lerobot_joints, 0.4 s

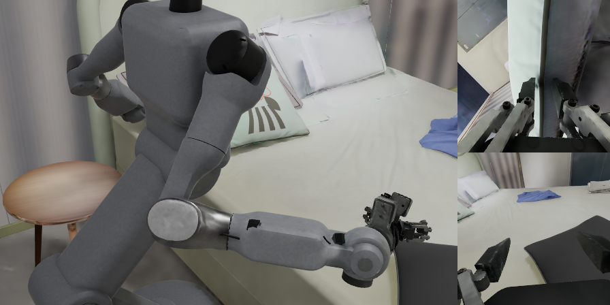R joints -101 74 85 102 28 -3 -67, 300 -448 279, 88 39 -26, 40 -92 -2, 88. L joints 83 -42 -35 -57 81 -4 -47, 425 635 168, 99 -2 -10, -7 60 -79, 21. Camera -640 -1130 999, 49 74 -46, 83 -56 0
{"right_j1.pos": -100.7, "right_j2.pos": 74.5, "right_j3.pos": 84.7, "right_j4.pos": 101.5, "right_j5.pos": 27.6, "right_j6.pos": -2.8, "right_j7.pos": -67.5, "right_grip.pos": 100, "left_j1.pos": 82.8, "left_j2.pos": -41.6, "left_j3.pos": -35.0, "left_j4.pos": -57.5, "left_j5.pos": 80.6, "left_j6.pos": -3.8, "left_j7.pos": -47.2, "left_grip.pos": 24}

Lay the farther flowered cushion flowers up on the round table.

{"right_j1.pos": -100.7, "right_j2.pos": 74.5, "right_j3.pos": 84.7, "right_j4.pos": 101.5, "right_j5.pos": 27.6, "right_j6.pos": -2.8, "right_j7.pos": -67.5, "right_grip.pos": 100, "left_j1.pos": 83.3, "left_j2.pos": -41.5, "left_j3.pos": -35.6, "left_j4.pos": -59.1, "left_j5.pos": 80.3, "left_j6.pos": -3.5, "left_j7.pos": -46.4, "left_grip.pos": 0}
